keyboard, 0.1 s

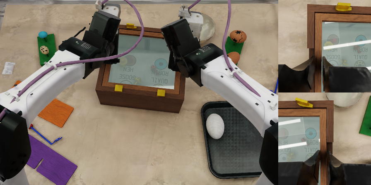R 120 726 419, 7 74 67, 99 2 -12, 15. L -91 726 448, 9 73 68, 99 -1 -12, 15. Camera 855, 0 92 40, 100 0 0

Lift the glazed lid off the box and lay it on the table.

R> r2 s1 i2 x15 L> r2 i2 x15
